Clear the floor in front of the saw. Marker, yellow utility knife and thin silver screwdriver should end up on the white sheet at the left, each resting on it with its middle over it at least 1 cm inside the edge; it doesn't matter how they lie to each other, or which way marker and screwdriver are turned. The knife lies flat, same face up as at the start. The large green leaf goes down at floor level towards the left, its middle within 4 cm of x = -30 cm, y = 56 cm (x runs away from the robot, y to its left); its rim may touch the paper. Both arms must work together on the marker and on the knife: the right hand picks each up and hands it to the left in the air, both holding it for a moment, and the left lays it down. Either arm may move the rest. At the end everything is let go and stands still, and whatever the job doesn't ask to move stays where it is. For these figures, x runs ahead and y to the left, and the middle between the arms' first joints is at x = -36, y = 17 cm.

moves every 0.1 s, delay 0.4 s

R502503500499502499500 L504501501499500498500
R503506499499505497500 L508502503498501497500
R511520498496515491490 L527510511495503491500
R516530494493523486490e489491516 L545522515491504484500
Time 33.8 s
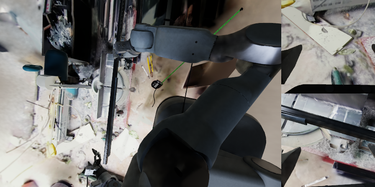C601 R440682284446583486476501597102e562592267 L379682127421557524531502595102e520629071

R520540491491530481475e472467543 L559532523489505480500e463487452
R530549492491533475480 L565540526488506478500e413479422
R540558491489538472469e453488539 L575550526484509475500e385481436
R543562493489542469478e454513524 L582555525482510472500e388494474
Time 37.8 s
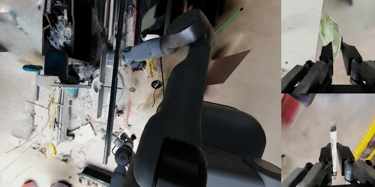C601 R465736276508598484585502552010e523601285 L447725149495600493560509580014e438621068

hold
hold
R500495500 L500494500
R500490500 L500487500
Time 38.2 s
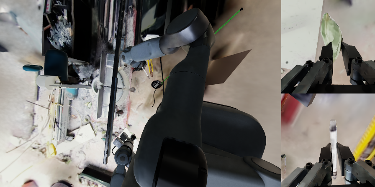C601 R465736276508598484585502552010e523600286 L447724149495600493560509580014e438620068

R500473495 L500483500
R499458490500501500491 L499482498e484486499
R492449471500506500491 L501489482e486479487
R489447451500509500491 L502496466
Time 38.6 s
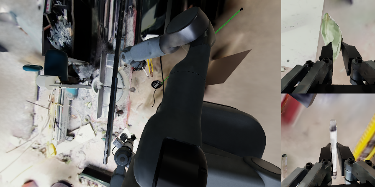C601 R465735276507598484585502552010e523597287 L447722149495600492560509580014e437619067

R486454432498511501491 L508501445500500499490
R484462426498513501491 L511500436
R484478422498513501491 L512500428501500498490
R482490421498514501491 L515499429502501497490
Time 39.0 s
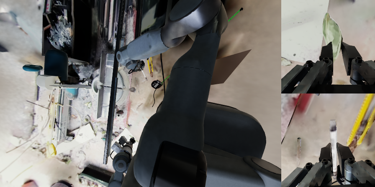C601 R463718270507599485590500544010e525588291 L447718144494600493560509580014e435613062

R483496422498515500491e503564465 L513499427
R482497423498514501491e498563460 L513499428500500498490
R481497423498515501491 L512500428
R483498425499515500491 L511501426500499499490
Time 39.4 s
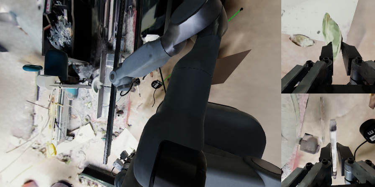C601 R457706242503599484597501524010e526593288 L449718117495600496560506580014e443597042

R483498427498514501491 L510503432500499499490
R485498430498513501491 L511504438500499498490
R490498450499509500491e491532458 L510513463
R495499466499505499491e503525459 L508521480
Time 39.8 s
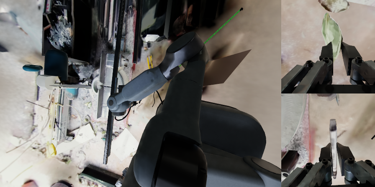C601 R450706213499599484600501500010e524616273 L453717089497600498561504579014e455577028

R499501485499503499491 L510530502
R501500494 L512536506
L511532508
Re509504487 L509526503e499525507
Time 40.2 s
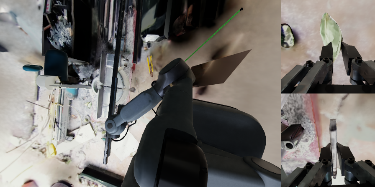C601 R444706188495599484599503483010e518632256 L457722069498600499560502580014e460569025

Re511505484 L505515500e503515503
R503500497 L503507500
L500502499500500500527
L500501500500500500527
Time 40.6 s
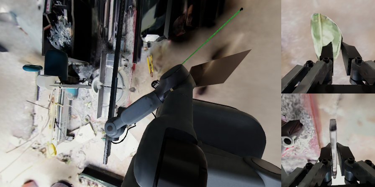C601 R444706187495599484598502483010e519634252 L460733072498600499560502580014e456578028

Re508504487 L500500500500500500522
Re507504488 L500500500500500500506
hold
hold
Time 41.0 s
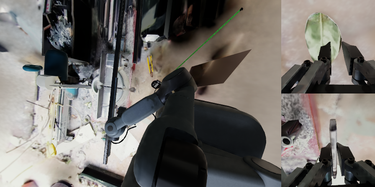C601 R445706187495598483598502482010e522635249 L461736072499600498560502580026e457582028

hold
hold
hold
hold
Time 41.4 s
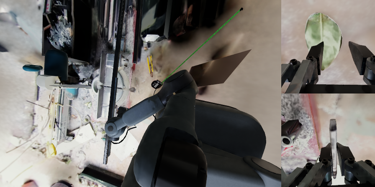C601 R445706187495598483598502482010e523636246 L461736073499600498560502580039e457582028

hold
hold
L500495500
L500490500
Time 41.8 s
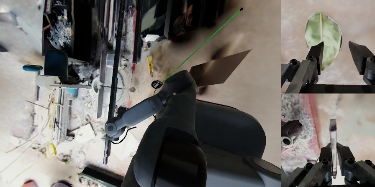C601 R445706187495598483598502482010e523636246 L461736073499600498560502580039e457581028

L499473505501502500500
L496458511502503501500
L492449533505508502500
L489446553508514503500
L485447570511518504500
L485450575512521504500
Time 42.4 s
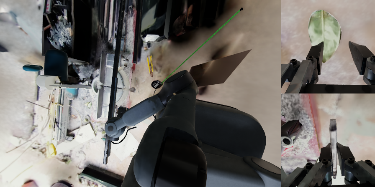C601 R445706187495598483598502482010e523636246 L461726072499600498562502579039e459575026

L483466578512521504500
L483480576512521504500
L483491576512522505500
L483496573511522505500
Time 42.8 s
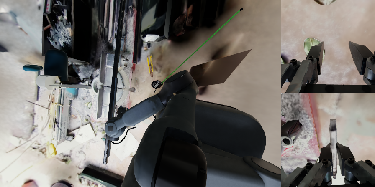C601 R445706187495598483598502482010e523636246 L458708092496599509578498563039e462567024

L484499572511522504500e473540522
L481499570511521504500e471537526
L482500569510520504500
L481500569510521505500
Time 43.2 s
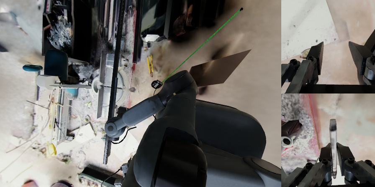C601 R445706187495598483598502482010e523636246 L451700127497596529595494530039e453578029

L485502559509518504500
L487505548507515503500
L492512530503509502500
L495516518501503502500
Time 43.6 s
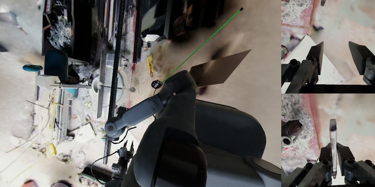C601 R445706187495598483598502482010e523636246 L445700157503589545600498497039e440592041

L500516509
L503513506e491504513
L502508502e490498509
L500503499
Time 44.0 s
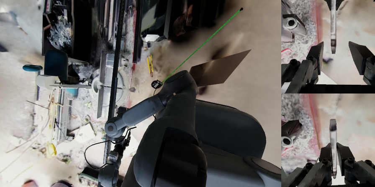C601 R445706187495598483598502482010e523636246 L442702171507586550599502483039e431598052

L499500499499500500461
L500500501500500500461
L500499501500500500474
L501499500500500499492
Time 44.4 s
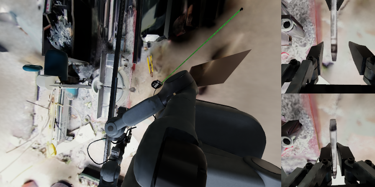C601 R445706187495598483598502482010e523636246 L443706173507586550599502483039e428600056

L501499501500500500492
L501500501500500500492
hold
hold
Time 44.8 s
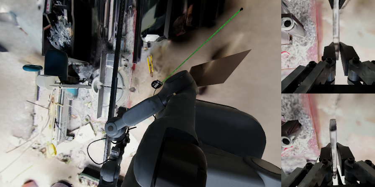C601 R445706187496598483598501482010e523636246 L442707173506587550599502483009e428600056

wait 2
R499500500500500500531
R499500500500500500531
R500500500500500500524
R500500500500500500508e507503489 L499500498
R503496508e511500492 L499500490500499500492e497491496
R508493514500499499500 L498501482500497500492e500487490
R511491537501497500500 L496501461499492501492
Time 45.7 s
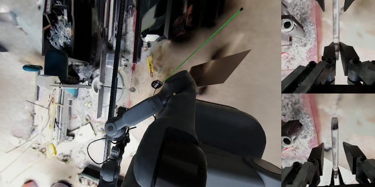C601 R445706187495598483598502482035e524636246 L442706173507586550599502483009e428599056

R516490553500495500500 L496500445500488500492
R518494568501495501510 L500504432499485499492
R520497571501494501510 L499507429499484500492
R522500574502494500512 L501520428499485500492
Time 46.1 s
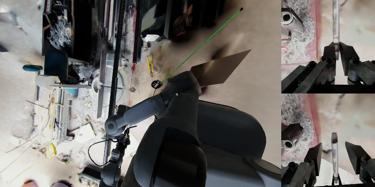C601 R446704191496598483599501484039e527634247 L442706168505586550599502487009e429596052

R522500574502494500507e521448542 L500533427499485499492
R523508575502495500510e516448539 L499545436498487499492e522502490
R524515577503494499507 L498551446498489500492e514514499
R527529574502494498506 L498548470499494500492
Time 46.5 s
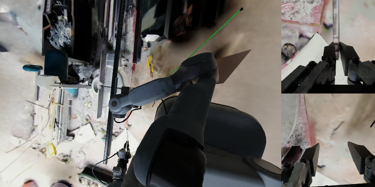C601 R455702220497598481600502494050e539618264 L440709138492586551599502511009e444585035

R525540575502494499500 L498546483
R528543575501495498500 L497530494
R528541576501495498500 L497519493
R526528573502495498500e495498504 L497509496499499501520
